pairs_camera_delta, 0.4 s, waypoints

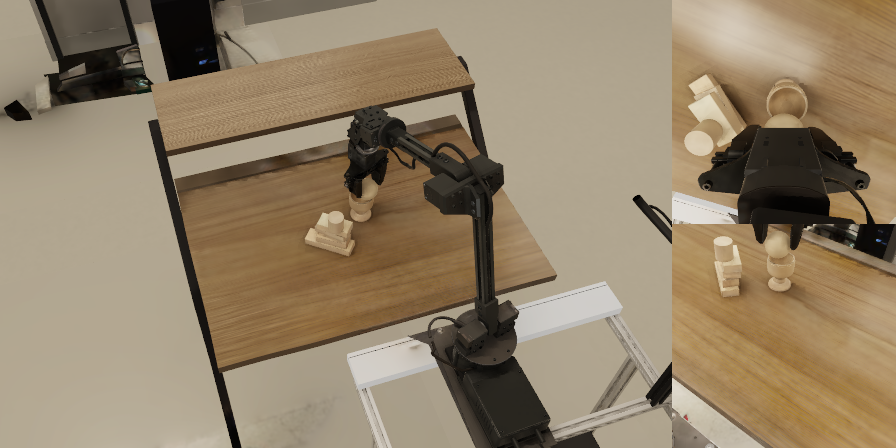R 57 -73 1285, 2 64 77, 76 -51 41, 41. Camera 1049, 0 -63 -77

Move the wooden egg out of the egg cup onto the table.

position x=+29 y=+39 z=-28 rotation rx=+1.3 ry=-0.6 rz=+0.3 grip=-7
